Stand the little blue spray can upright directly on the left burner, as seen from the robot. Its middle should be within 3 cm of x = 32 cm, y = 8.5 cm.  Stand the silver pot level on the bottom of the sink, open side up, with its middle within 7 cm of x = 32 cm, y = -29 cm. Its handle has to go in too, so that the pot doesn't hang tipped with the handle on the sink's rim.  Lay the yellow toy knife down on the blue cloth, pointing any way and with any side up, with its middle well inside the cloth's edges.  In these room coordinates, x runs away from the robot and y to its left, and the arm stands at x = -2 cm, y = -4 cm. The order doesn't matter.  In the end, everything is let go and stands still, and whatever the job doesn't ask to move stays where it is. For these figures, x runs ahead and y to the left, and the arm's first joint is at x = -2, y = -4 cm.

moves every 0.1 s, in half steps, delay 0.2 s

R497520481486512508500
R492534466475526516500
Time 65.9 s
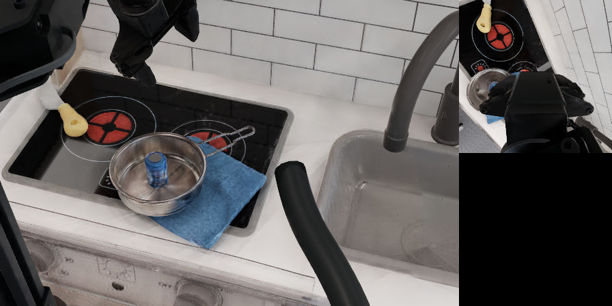C546 R483611391513590541437539433051

R486550451464536522488
R485560445459540525488
R485558447461536524493
R486552453464532520500
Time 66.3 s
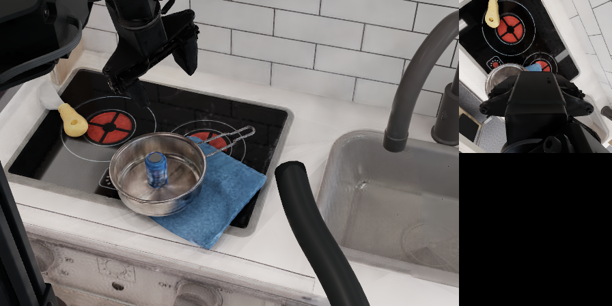C546 R481619383507598519420517443040

R494528475480520511500
R498510489493508505500
hold
hold
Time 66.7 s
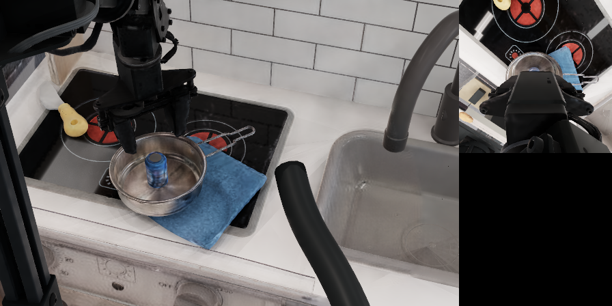C546 R479626377501600502412502452040

hold
hold
hold
hold
hold
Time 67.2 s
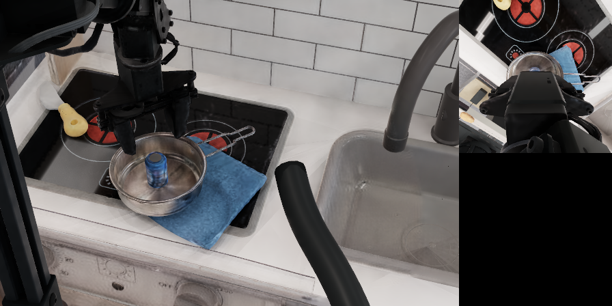C546 R479627377500600502412501453040

hold
R500514500
R500532500
R500540500
R500546502
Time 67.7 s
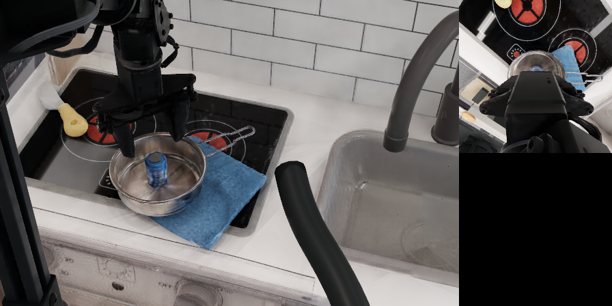C546 R479629376499600501412500453040

R500536502
R500526502
R500514502500498500470
R500506502502498498470
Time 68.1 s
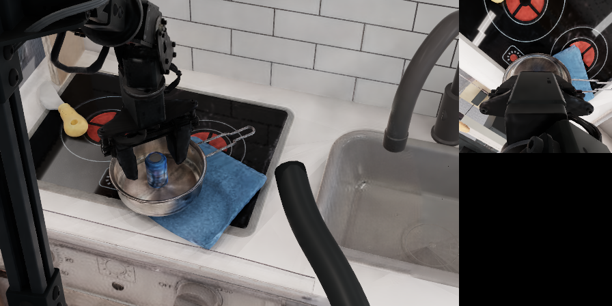C546 R479636376499600500411499454040

R500502502502500498483
R499502504502500500490
R499502504502498500490
R499502504502498498490
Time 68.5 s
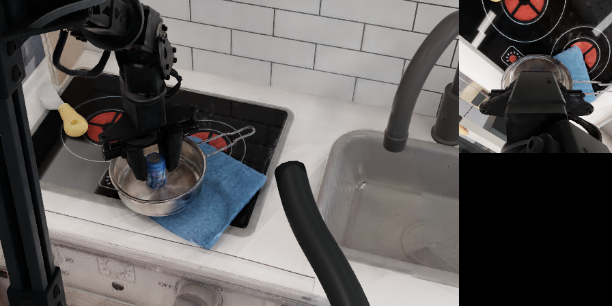C546 R479636376499600500411499454021

R500474502
R500448502
R500432502
R501424506
R503450509
